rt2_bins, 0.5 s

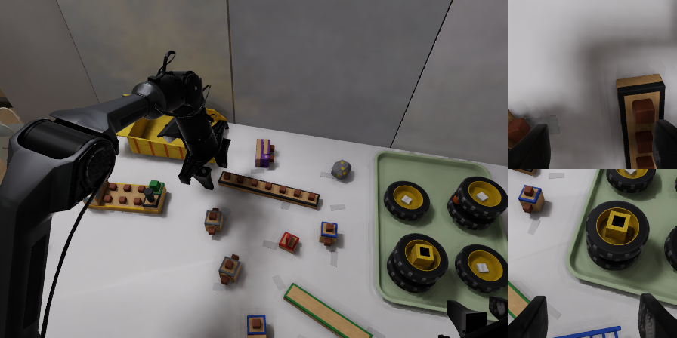R 196 -242 215, 68 22 -70, 31 -95 0, 51. L 440 182 58, -4 -22 -98, 98 -21 1, 57. Camera -20 -9 693, 61 14 -78, 22 -97 0

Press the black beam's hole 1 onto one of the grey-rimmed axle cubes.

0 128 128 128 128 128 128 126 140 120 122 126 127 142 107
